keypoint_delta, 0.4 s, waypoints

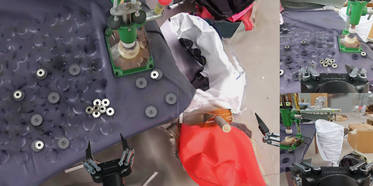R 335 1105 238, -43 29 85, 89 0 45, 103. L -85 1103 148, -19 55 81, 97 -3 24, 77. Camera 1215, 0 97 23, 100 0 0

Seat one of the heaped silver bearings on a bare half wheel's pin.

L487496569482565435533560442
